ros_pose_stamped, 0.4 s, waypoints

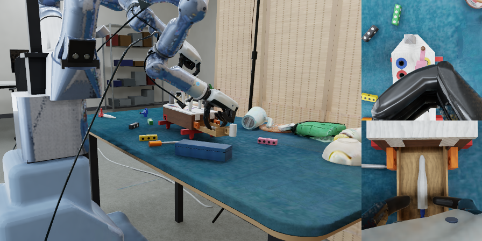R 418 -176 54, 5 37 -93, 99 -12 0, 32, tips -7 94 118, -23 118 144, -25 79 89, -39 79 74, -58 82 68. L 479 96 213, -5 21 -98, 99 -13 -7, 30, tips 3 95 122, 24 119 144, 24 77 86, 39 75 74, 56 75 66. Camera -234 -966 266, 54 82 -18, 84 -55 0
right_pose: {position: {x: 0.4179, y: -0.1763, z: 0.0540}, orientation: {x: -0.734, y: -0.652, z: -0.143, w: 0.125}}
right_gripper: {position: 0.0323}
right_thumb: {thumb_x: -0.0069, thumb_y: 0.0941, thumb_z: 0.1181}
right_index: {index_x: -0.0226, index_y: 0.1182, index_z: 0.1441}
right_middle: {middle_x: -0.0247, middle_y: 0.0790, middle_z: 0.0886}
right_ring: {ring_x: -0.0390, ring_y: 0.0791, ring_z: 0.0737}
right_little: {little_x: -0.0576, little_y: 0.0822, little_z: 0.0681}
left_pose: {position: {x: 0.4791, y: 0.0963, z: 0.2125}, orientation: {x: -0.750, y: -0.652, z: -0.053, w: 0.095}}
left_gripper: {position: 0.0300}
left_thumb: {thumb_x: 0.0035, thumb_y: 0.0948, thumb_z: 0.1221}
left_index: {index_x: 0.0239, index_y: 0.1194, index_z: 0.1442}
left_middle: {middle_x: 0.0242, middle_y: 0.0774, middle_z: 0.0864}
left_ring: {ring_x: 0.0395, ring_y: 0.0749, ring_z: 0.0743}
left_little: {little_x: 0.0562, little_y: 0.0752, little_z: 0.0658}

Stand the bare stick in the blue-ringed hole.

right_pose: {position: {x: 0.4180, y: -0.1762, z: 0.0528}, orientation: {x: -0.734, y: -0.652, z: -0.144, w: 0.124}}
right_gripper: {position: 0.0000}
right_thumb: {thumb_x: -0.0048, thumb_y: 0.0989, thumb_z: 0.1098}
right_index: {index_x: -0.0219, index_y: 0.1077, index_z: 0.1405}
left_pose: {position: {x: 0.4791, y: 0.0949, z: 0.2147}, orientation: {x: -0.751, y: -0.651, z: -0.054, w: 0.095}}
left_gripper: {position: 0.0367}
left_thumb: {thumb_x: 0.0033, thumb_y: 0.0953, thumb_z: 0.1214}
left_index: {index_x: 0.0239, index_y: 0.1186, index_z: 0.1440}
